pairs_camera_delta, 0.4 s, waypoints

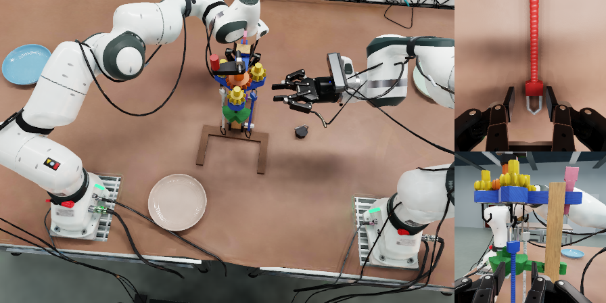R 142 -169 968, -100 6 -3, -7 -91 40, 36. L 59 -341 1376, -2 41 91, 98 19 -7, 42. Camera 1153, 1 -39 -92

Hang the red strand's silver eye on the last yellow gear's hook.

R: position x=+0 y=+0 z=+0 grip=-1 | L: position x=+7 y=-3 z=+9 rotation rx=+0.9 ry=+0.0 rz=+0.0 grip=-1
